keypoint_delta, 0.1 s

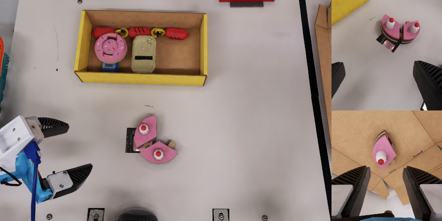R 498 588 331, 24 93 27, -70 -3 71, 51. L -191 585 84, 68 67 31, 56 -19 -81, 95. Camera 834, -1 96 27, 100 1 0

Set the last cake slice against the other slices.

R519524508503500484502504496 L500500500503499496498501503
